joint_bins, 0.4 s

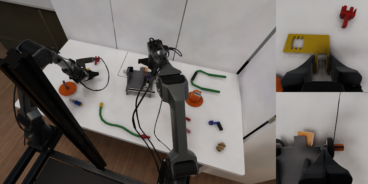R joints 26 138 -121 -7 61 22, 501 -88 85, 27 3 -96, 12 -99 0, 0. L joints -15 117 -45 -70 -30 33, 398 301 13, 58 31 -75, 46 -89 -1, 32. Camera -159 -195 799, 55 16 -82, 29 -96 0

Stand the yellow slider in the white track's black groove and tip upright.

128 128 128 128 128 128 0 128 126 127 122 129 135 0
